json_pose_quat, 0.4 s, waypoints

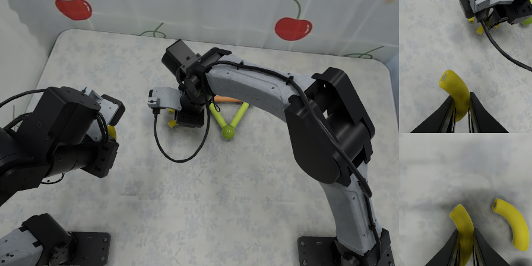R 316 61 31, -1 32 -95, 100 0 -1, 17. L 189 190 172, 45 -19 -87, -40 -92 -1, 17. Camera -11 2 696, 40 2 -92, 2 -100 -1
{"right": {"position": [0.316, 0.061, 0.031], "rotation": [0.120, -0.699, -0.696, -0.110], "gripper": 0.017}, "left": {"position": [0.189, 0.190, 0.172], "rotation": [0.048, 0.948, -0.198, 0.245], "gripper": 0.017}}

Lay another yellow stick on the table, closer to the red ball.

{"right": {"position": [0.340, -0.049, 0.096], "rotation": [0.108, -0.714, -0.678, -0.141], "gripper": 0.000}, "left": {"gripper": 0.000}}
